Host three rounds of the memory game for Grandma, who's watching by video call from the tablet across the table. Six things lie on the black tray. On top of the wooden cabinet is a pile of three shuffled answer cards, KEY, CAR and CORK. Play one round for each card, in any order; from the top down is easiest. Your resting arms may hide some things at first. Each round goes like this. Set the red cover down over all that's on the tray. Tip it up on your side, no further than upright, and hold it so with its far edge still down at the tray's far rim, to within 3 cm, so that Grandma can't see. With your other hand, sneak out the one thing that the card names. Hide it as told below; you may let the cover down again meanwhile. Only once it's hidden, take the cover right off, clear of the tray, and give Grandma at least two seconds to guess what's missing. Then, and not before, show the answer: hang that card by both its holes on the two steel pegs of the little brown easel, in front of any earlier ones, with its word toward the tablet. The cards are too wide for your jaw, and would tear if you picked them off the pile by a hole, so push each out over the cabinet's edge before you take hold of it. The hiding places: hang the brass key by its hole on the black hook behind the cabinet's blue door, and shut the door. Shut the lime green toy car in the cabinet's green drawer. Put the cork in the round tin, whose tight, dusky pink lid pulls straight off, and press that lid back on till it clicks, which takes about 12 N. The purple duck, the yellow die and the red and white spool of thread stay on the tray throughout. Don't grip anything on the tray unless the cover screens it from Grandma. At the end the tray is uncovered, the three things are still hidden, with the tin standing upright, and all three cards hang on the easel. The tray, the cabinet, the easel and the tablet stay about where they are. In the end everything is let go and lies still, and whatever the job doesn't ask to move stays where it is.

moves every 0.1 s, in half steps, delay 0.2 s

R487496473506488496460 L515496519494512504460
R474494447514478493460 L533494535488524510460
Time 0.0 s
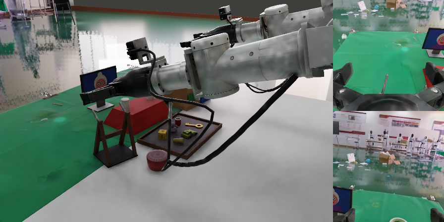C524 R516565562417520552552492585119e648528485 L452573452420533550448501415119e576527365

R457488412522464489460 L556490562479542517460e498496490
R448486390527454485460 L567488577475550519465
R446482386533450483460 L569484575471552523481
R446478386537450483464 L571484575469554527490e444478456
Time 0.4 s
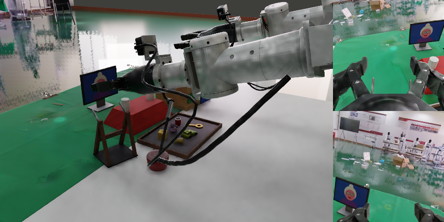C524 R509564546408521535529476592070e649527489 L463572463432533565428484432072e573526362

R456478400543456482479 L560484556465550533500e449478466
R463476419549460482492 L547480540465544539500
R470474435551466484500 L539480525466540541500
R474474441553466484500 L533484517464538543500
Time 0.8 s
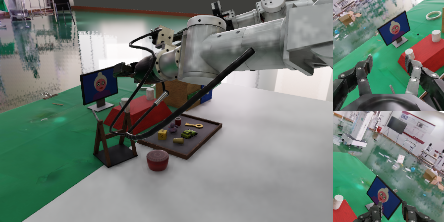C524 R501562526405528510493446584035e648526498 L476571473449538577418452469063e563521354

R480480445553468484500 L524486509464534545500
R482480457557470482500 L520484505464534545500
R485484463555472480500 L514488497462532545500
R487482467555472482500 L506488492462530545500
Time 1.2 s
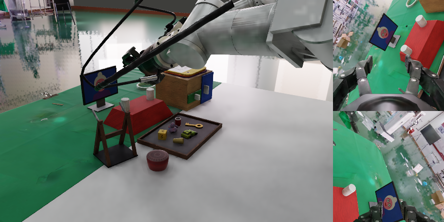C524 R498560517408540503467421551035e641528500 L482571474457544579435424506063e557518350

R491486476555470480500 L501490486460530547500
R495490478555470476500 L497492482460530547500
R498492490555472474500 L495496478460528545500
R500492490553470474500 L493502474456530542500
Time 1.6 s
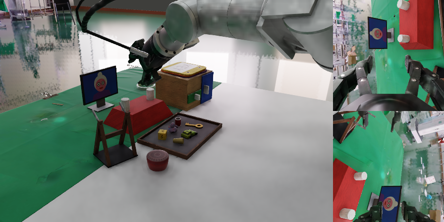C524 R497560513416554504446416508035e631528505 L482572469457552574468415542063e553516348

R502494492549470472500 L493504470454530540500
R506500492547470468500 L489502466454530540500
R510500490545464466500 L491506464455532536500
R512502492543462464500 L489508462453534534500
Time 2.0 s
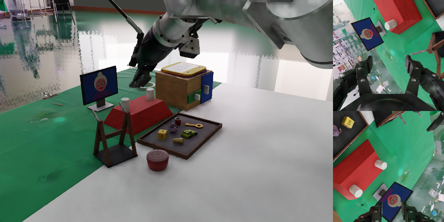C524 R500560513429570510432435467035e616524513 L478574459454562564505430572063e547512347

R514502497541464462500 L490510460451534530500
R516500495538462459500e397400574 L491512460451536528500
R519504481528460459500e402362592 L494512458451538526500
R520504495527458461500 L498516456451538522500
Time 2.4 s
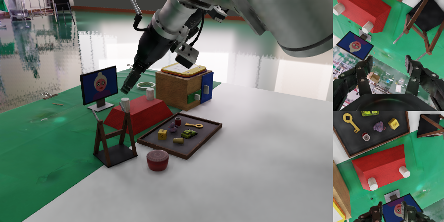C524 R504562508448585512432468433035e597513521 L475576449454572551538464585063e538507346

R519506487519464467500 L501512464459532516500
R519508479511472472500e448434506 L503510472468526511500
R508502490505486486500 L503506486484514505500
R498498502
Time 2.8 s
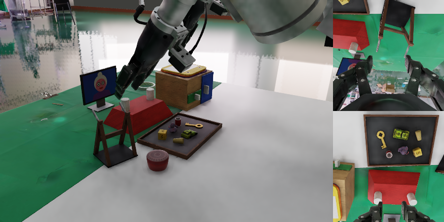C524 R510565504469594512448494415035e583495530 L474578439455581538561496579063e531504348

hold
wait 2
R519520521 L503508520506506502500
R539538539500504498500 L506518542512512506500
R562560564500508496500 L501528568518518513500
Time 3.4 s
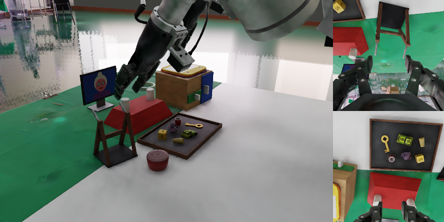C524 R510565505469594512449494414035e584493532 L473578441455579541564497577063e531504348

R571572575498510498500 L499532592525522519500
R581580587500510498500 L494536604527524521500
R583580587500510496500 L494544606525524519500
R583580589500510496500 L488550606523520519500
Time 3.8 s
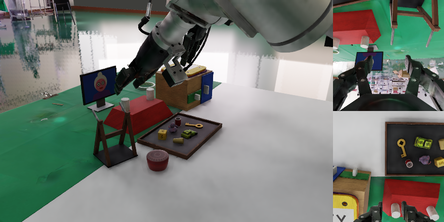C524 R522578521470594514444495417035e600496538 L471583460452564560576495565063e536510351

R581578591500512498500 L486556604519516517500
R583580591500512498500e600516498 L486564594516514513500
R579576589500510498500e590516491 L483566583514512513500
R565564570498510498500 L486562562510510510500
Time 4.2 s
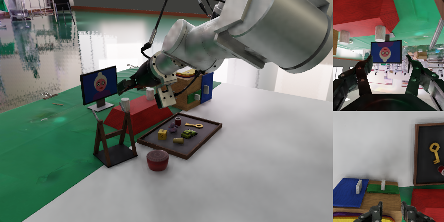C524 R537593539472595516439495421035e619497542 L468593483455547576585496553063e541521364

R548548560500508498500 L490556546508508506500
R523524531 L491532522504504504500
R512508510 L496512506
hold
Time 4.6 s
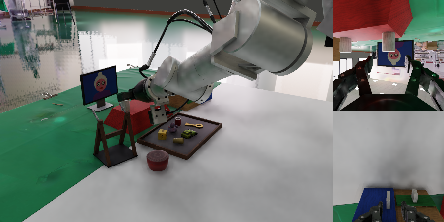C524 R547603551474595517435496424035e630498541 L466603493457540581588498547063e541527377

hold
hold
hold
hold
hold
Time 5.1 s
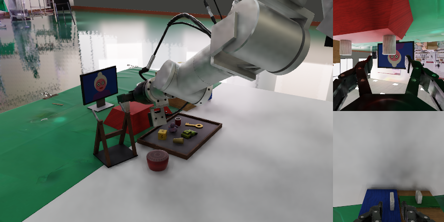C524 R547603551474595517435496424035e630498541 L465603493457540581588498548062e541527380

hold
R496520504 L487524516
R492540508 L477546531
R488552508 L477550537
R488552508 L479546537
R492532506 L487526522
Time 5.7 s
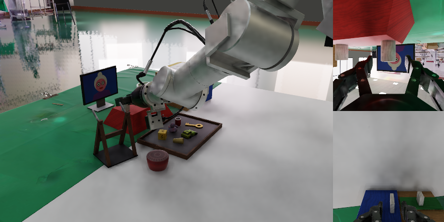C524 R545609552473595517435495424035e629500540 L462609498457539581588498548062e539527388

R500512502e502512492 L494510506
R500502500500498500471e504508494 L498504498500500500460
R498502498498500500471 L502502500500500500460
R498500500500500500481 L500500500500500500460
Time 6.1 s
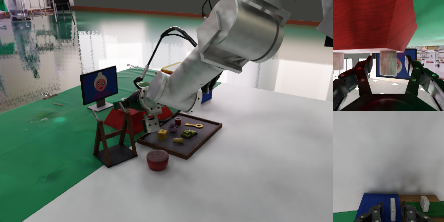C524 R545613553474595517435496424026e627503538 L460613501457539581588498548052e537527397

L502500500500500500466
L502502498500500500470
L500502498500500500470
L500500498500500500470
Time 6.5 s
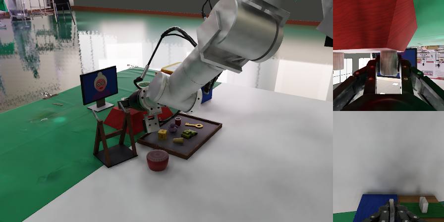C524 R544613552474595517435495424008e627503538 L460612501457539581588499547031e537527397

R506498504500488498500 L502470500
R514498507498476496500 L504440502
R526496507496460492500 L510424502
R534496507496448488500 L514422501
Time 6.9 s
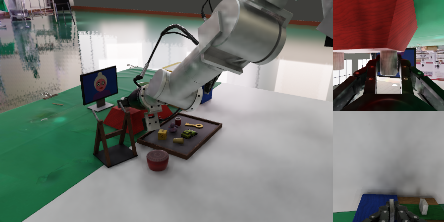C524 R546613552474596513442495419008e628501539 L460608500456541580588499548031e538527391

R538498511497444486500e514476513 L525446485502500500490
R540498513497442486500e506486506 L535462475502498498490
R539498517499442486500 L558484456500496496490
R537498519501442486500 L572492443502494498490
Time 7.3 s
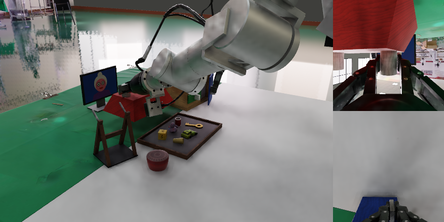C524 R553613551481598499482495402008e629496542 L465597498456540580587498549031e542527378

R537498523503442484500 L595500427502494498490
R535498527503442484500 L605502416500492496490
R533498531504440488500e480508497 L605498414500492498490
R529498533504440490500e488510496 L601498416502492500490
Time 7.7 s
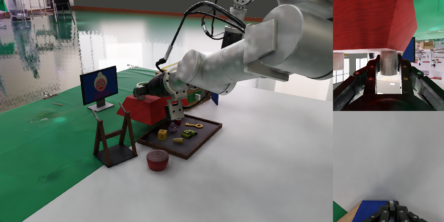C524 R560613554495600493528495404008e627494543 L482596483453540579585498552031e560527366

R523500531502442494500 L581500431502494500490
R521500531502442498500 L564506444500494498490
R515500527500450500500 L539514467
R509500518498460500500 L527526481
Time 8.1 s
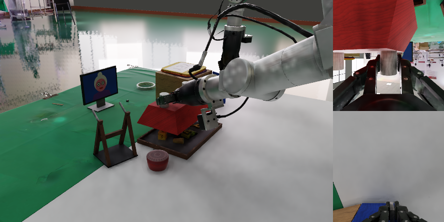C524 R566613560502600496568496427008e624495543 L499597469450540577583499555031e581523359

R504500508500480500500 L510546490
L502562496
R498500498500500500523 L498556500
R498498498498500500523 L498542502
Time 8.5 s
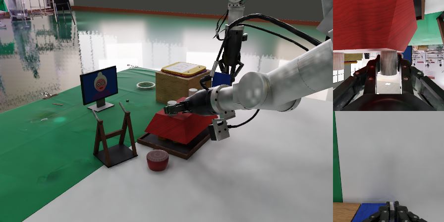C524 R567613563503600496579496439008e623494544 L503606467450540576583498556031e586523361

R498500498498500500517 L498520502
R496500498500500502505 L496504502
R500472504
R508446510
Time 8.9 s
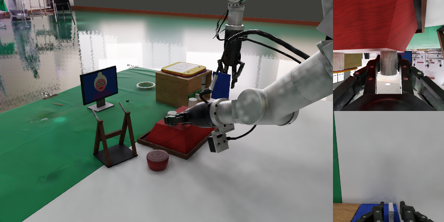C524 R566613563502600496579496439030e624493544 L503611467449540577583498556031e585525365

R508428510500508504508
R506422498498512508508
R507434484496516508506
R497446476496520510500
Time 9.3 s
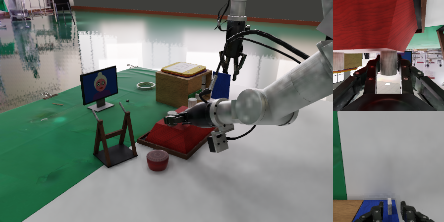C524 R569601563501600495576496436036e630488545 L502611467449540577583498556031e584525365

R488464458496522510500
R484476445494524510500
R473494427492524510500
R469506423494524510500
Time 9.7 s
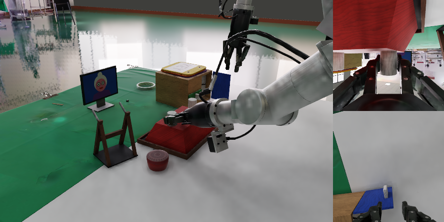C524 R567592555492599492564499423037e638484546 L502611467449540576583498556031e584525365

R463528407494522510500
R462546397492522510500
R458562388492520508500
R456570394494518506500e473572475
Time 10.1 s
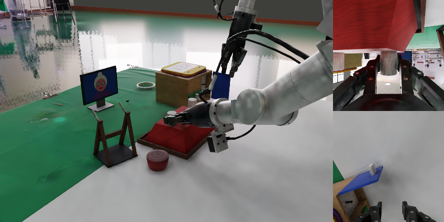C524 R559597539483598490547500412037e639487544 L502611467449540576583498556031e584525365

R450570398494514506500e465580467
R448568404494516506500
R453552428496514506500
R464540445496510504500
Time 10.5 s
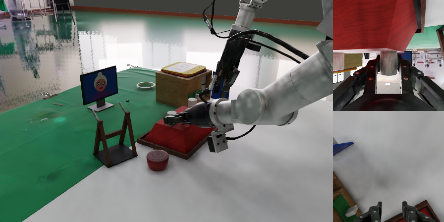C524 R548610521476597491535500406037e634499539 L502611467449540576583498556031e584525365

R481522475498506502500
R496508490
R504504502
hold
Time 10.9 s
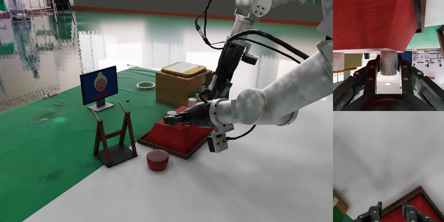C524 R543615514474596490530498405037e630506535 L502611467449540576583498556031e584525364

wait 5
L494482510496502496490
L487462518492504492490
L481450523489504486490
L477446529485504477490
L469446533485504477490
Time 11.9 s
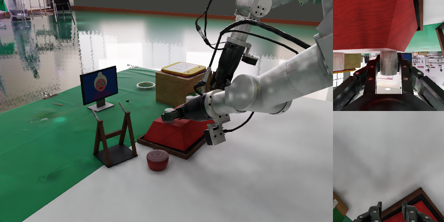C524 R543615514474596490530498405037e630507535 L500607468453549574583495556031e575524360

L463450533485504477490
L461464529483502475490
L453468524481502479490
L453476528481500477490
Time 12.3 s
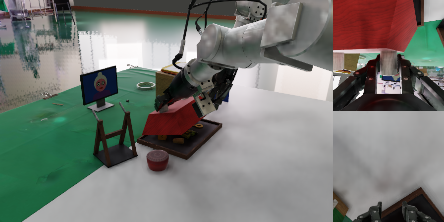C524 R543615514474596490530498405037e630507535 L494601472465567566580485558031e551521358

L453480530483500473490
R489504476498506502500 L451484530483500473490
R480508451496514504500 L447490526481498473490
R465512421492522508500 L451498526481498471490
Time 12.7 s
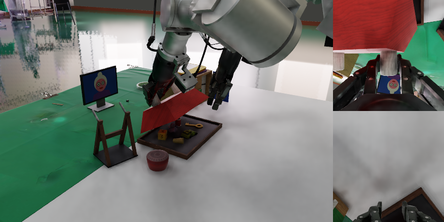C524 R543616514473596491528499404037e630509533 L488598476481581556576476560031e528516371

R455516414492530512500 L451500526481498471490
R459512424492526510500 L455508522479498471490
R466508441494522508500 L459512522481498471490
R477502475498512506500 L471510521485498475490
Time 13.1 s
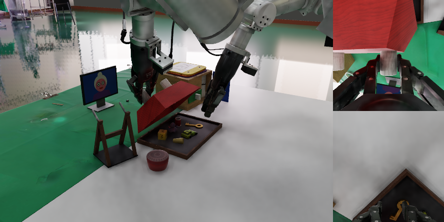C524 R535618499465593492510496401037e628516526 L481599480500590543570469564031e515509392

R499504484 L480512511487498479490
L492508504492500488490
L496500498
hold
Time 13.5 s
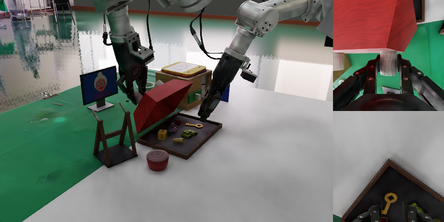C524 R532619496462592493505495400037e627520521 L477600484513593535566465567031e509501412

hold
hold
R494514502
R488530504
R486532499
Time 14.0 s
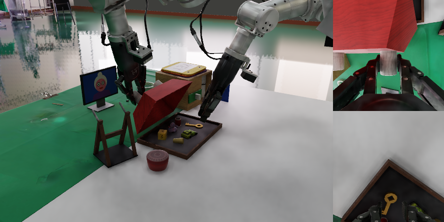C524 R532620497462592494505495400037e627521520 L477600484513593535566465567031e509499414

R486530497
R486522495
R488518496
R492508498
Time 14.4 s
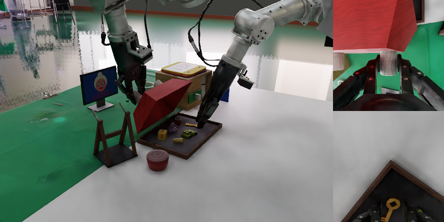C524 R530626497463593494504495400037e625522518 L477600484513593535566465567031e509499414

R496502498
R500502498502500498462
R500502498502500498462
R502504502502500498474
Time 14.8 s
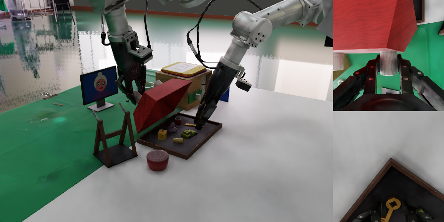C524 R528627496462592493505495400027e624523518 L477600484513593535566465567031e509499414

R504504502500500500474
R504504502500500500474
R508484502
R512466502
